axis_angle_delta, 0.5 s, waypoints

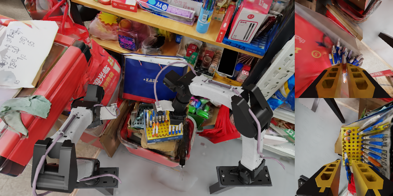R 226 -18 68, -30 29 -91, 95 16 -26, 24. L 246 319 64, 31 19 -93, -92 -19 -34, 8. Camera -158 87 959, 49 0 -87, -1 -100 0

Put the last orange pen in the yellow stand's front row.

right position: 0.0 0.0 0.4; rotation: 0.79 -0.45 0.42 0.9; gripper: 2.4
left position: 0.0 -0.1 0.2; rotation: -0.30 -0.95 0.00 0.5; gripper: 0.3
